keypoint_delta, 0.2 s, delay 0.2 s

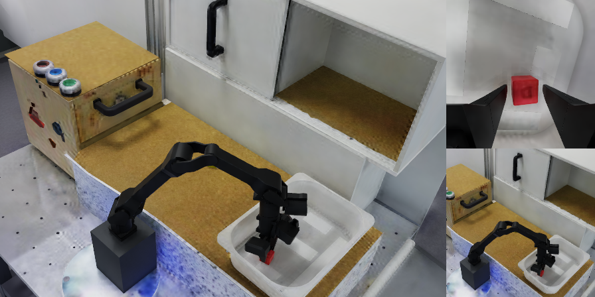R 197 1153 892, 6 97 -25, -51 -18 -84, 50. Camera 1184, 4 65 76, 100 -6 0

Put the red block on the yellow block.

R501505500481494473513505527
